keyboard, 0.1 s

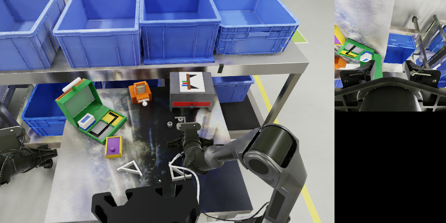R 80 711 491, -4 58 82, -100 0 -5, 8. L -388 578 331, -17 76 62, -97 0 -26, 63. Camera 739, 0 76 66, 100 0 0

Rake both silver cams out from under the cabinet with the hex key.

R> d1 r1 s4 x8 L> x1
